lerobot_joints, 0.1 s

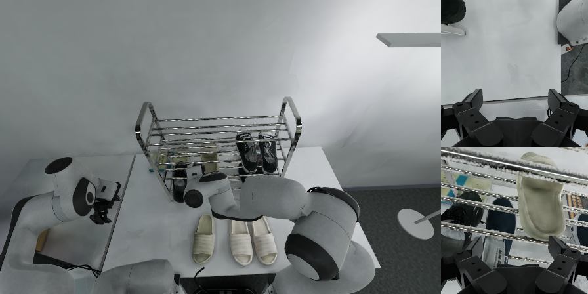R joints 13 2 35 -131 -71 147 47, 454 109 274, 71 3 -70, 17 -98 13, 85. L joints 10 -53 18 -151 13 99 67, 244 452 368, 1 -3 -100, -100 6 -1, 85. Camera -81 -4 1135, 65 1 -76, -1 -100 -2
{"right_j1.pos": 12.8, "right_j2.pos": 1.5, "right_j3.pos": 34.5, "right_j4.pos": -131.2, "right_j5.pos": -71.3, "right_j6.pos": 147.3, "right_j7.pos": 47.3, "right_grip.pos": 100, "left_j1.pos": 9.7, "left_j2.pos": -53.0, "left_j3.pos": 17.9, "left_j4.pos": -151.0, "left_j5.pos": 12.7, "left_j6.pos": 98.9, "left_j7.pos": 67.0, "left_grip.pos": 100}

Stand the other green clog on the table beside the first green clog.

{"right_j1.pos": 12.2, "right_j2.pos": 0.5, "right_j3.pos": 33.9, "right_j4.pos": -132.1, "right_j5.pos": -73.8, "right_j6.pos": 149.0, "right_j7.pos": 52.0, "right_grip.pos": 100, "left_j1.pos": 9.7, "left_j2.pos": -53.0, "left_j3.pos": 17.9, "left_j4.pos": -151.0, "left_j5.pos": 12.7, "left_j6.pos": 98.9, "left_j7.pos": 67.0, "left_grip.pos": 100}
